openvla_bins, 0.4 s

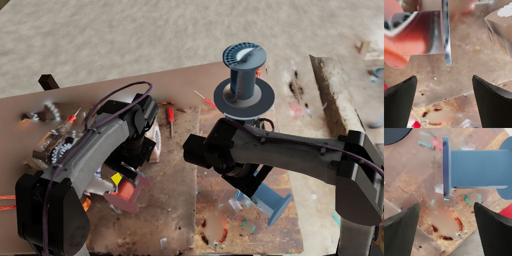R 137 141 751, 46 22 86, 70 51 -50, 71. L -156 116 800, -26 49 83, 41 -73 55, 73. Camera 823, -10 -63 -77

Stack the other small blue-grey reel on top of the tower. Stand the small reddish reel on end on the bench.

128 128 128 128 128 128 210 128 129 128 128 127 129 211
